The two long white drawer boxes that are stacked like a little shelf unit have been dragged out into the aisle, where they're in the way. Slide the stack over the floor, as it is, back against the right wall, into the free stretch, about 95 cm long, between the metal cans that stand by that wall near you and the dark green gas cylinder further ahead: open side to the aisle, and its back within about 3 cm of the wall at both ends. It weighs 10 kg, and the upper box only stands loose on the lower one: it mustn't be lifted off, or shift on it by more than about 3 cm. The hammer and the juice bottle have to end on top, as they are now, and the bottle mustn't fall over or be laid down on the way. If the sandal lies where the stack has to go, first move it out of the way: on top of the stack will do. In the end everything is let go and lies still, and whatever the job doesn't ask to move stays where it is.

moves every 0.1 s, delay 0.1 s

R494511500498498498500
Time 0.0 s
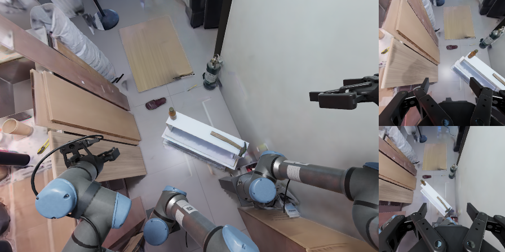C574 R578593296482586547594501535087 L412668268483588545595502532087

R489522500496497495500
R479541501492493492500
R474552501490491490500
R468565501488489489500
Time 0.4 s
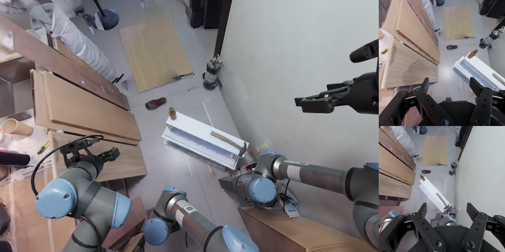C574 R573603296486591540591497541087 L412668268483588545595502532087

R467568501488489488500
R466570501487489489500
R466569502487489489500
R466570502488489490500
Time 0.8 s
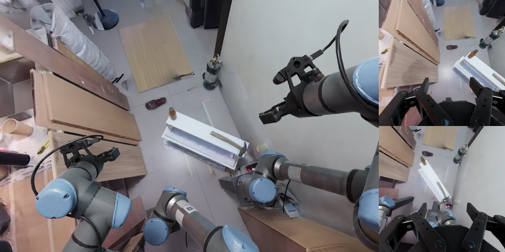C574 R561628296495597523584491554087 L412668268483588545595502532087

R467571502488488491500
R468571501488488492500
R468572501488488492500
R468571501488488492500
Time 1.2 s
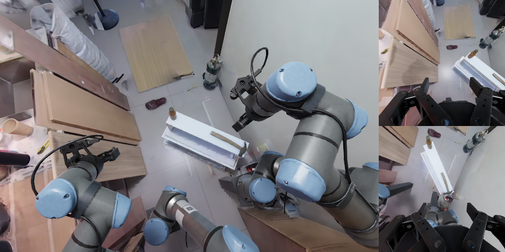C574 R549654297504600508573491567087 L412668268483588545595502532087

R468572500488488492500
R469572500488488493500
R469572499489488494500
R470572499489487495500
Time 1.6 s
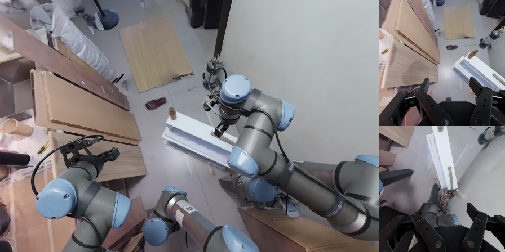C574 R537681297514599494562496579087 L412668268483588545595502532087

R470572498489487495500
R471573498489487496500
R471573498490488496500
R471573498490488497500
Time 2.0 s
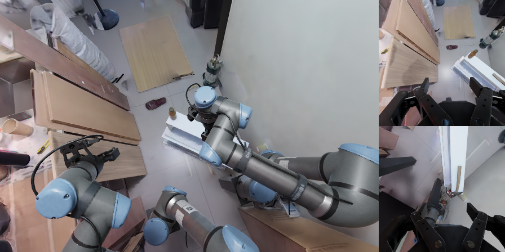C574 R526708296521596484548504588087 L412668268483588545595502532087

R472573497490488497500
R472573496490487499500
R473574496491487499500
R473574496491487500500
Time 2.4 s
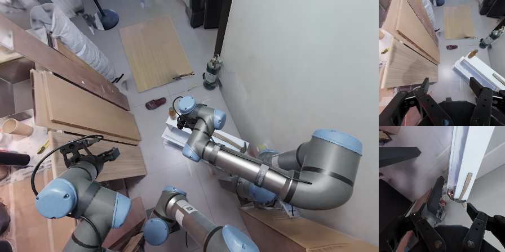C574 R515734295527593476534514593087 L412668268483588545595502532087

R474574495491488500500
R474574495491488501500
R475574494492488501500
R475575494492488502500
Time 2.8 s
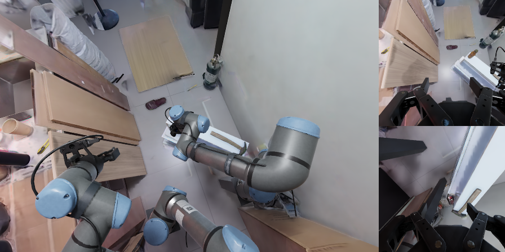C574 R506762294531590470519525595087 L412668268483588545595502532087

R475574494493488503500
R475574494493488504500
R475574494493488504500
R476575494493488505500
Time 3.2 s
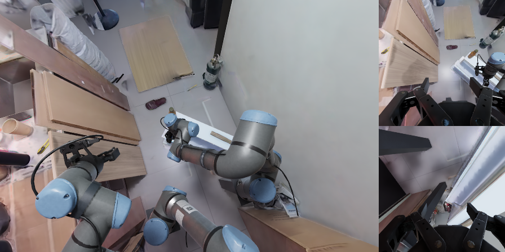C574 R496789291532589467503534594087 L412668268483588545595502532087

R476575494494488506500
R477575493495488507500
R477575493495489507500
R478576493495489507500
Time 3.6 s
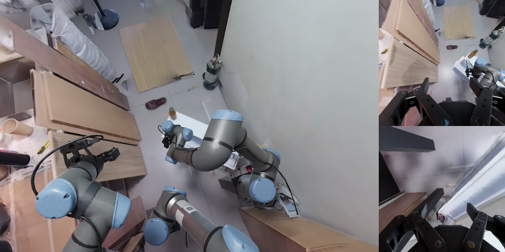C574 R488817289531588465486541590087 L412668268483588545595502532087

R478576493496488507500
R479576493496488508500
R479576493497488509500
R480577494497488509500
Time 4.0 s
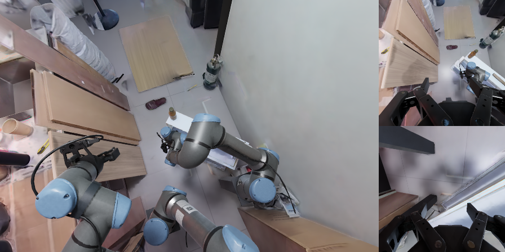C574 R480845287527589464469543585087 L412668268483588545595502532087

R481577494498488509500
R483577495499488509500
R484577496500488509500
R485578498503487509500
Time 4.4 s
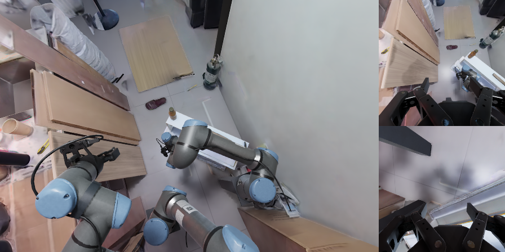C574 R472873285522592466451540577087 L412668268483588545595502532087

R487579500504487509500
R492579503507486508500
R494579507509486506500
R500578512517484503500
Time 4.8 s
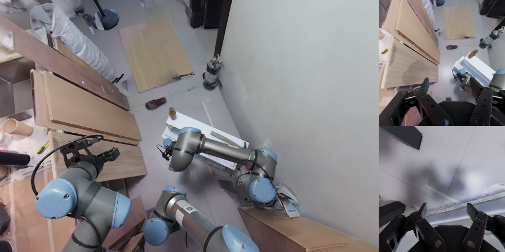C574 R468902285516595475435529570087 L412668268483588545595502532087

R504577516523483500500
R511571518529481496500
R513566519531482494500
R515564520529484494500
